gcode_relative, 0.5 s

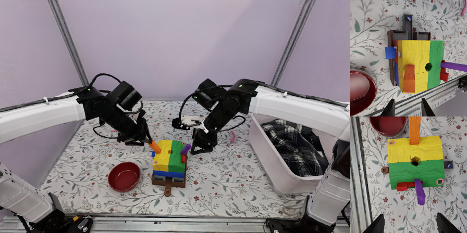R 209 -50 203, 6 43 -90, 99 -15 -1, 67. L 227 125 194, 17 -46 -87, -7 -89 45, 34. Camera -172 9 649, 77 2 -64, 2 -100 -1

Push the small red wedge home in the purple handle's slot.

T1 G91 G1 X0.9 Y6.7 Z-14.0 A-0.2 B-0.2 C0.5 S67.7
T2 G91 G1 X0.0 Y0.0 Z-0.4 A0.0 B0.0 C0.0 S34.0
